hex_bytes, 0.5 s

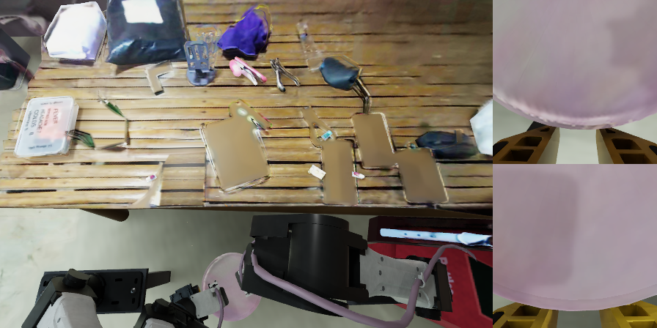R 55 761 -24, -28 95 -12, -41 -1 91, 25. L -121 744 -101, 21 97 11, 42 1 -91, 25. Camera 1037, 1 93 37, 100 -1 0

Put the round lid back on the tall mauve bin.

7EA7FD82A8027FB802BCF7F780B8227F681480EBD0
